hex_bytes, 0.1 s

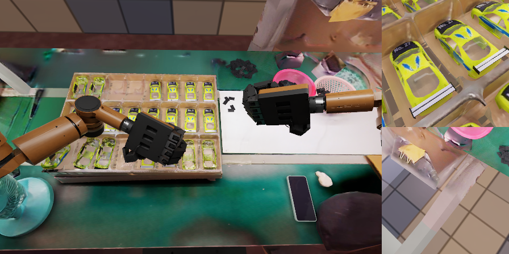R 286 523 366, 32 38 87, 93 3 -36, 73, tips -96 -70 152, -119 -144 154, -95 -164 153, -37 -90 44, -19 -109 35. L -65 670 218, 18 91 37, 97 -22 6, 52, tips -96 74 149, -104 126 153, -80 145 151, -37 90 43, -19 109 35. Camera 776, 2 91 41, 100 -3 0

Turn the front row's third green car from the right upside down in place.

8008008008008008008518008008008008008008008008008008008008008008007FD7FF809800800800A8E800800800800800800800800800800800800800800800
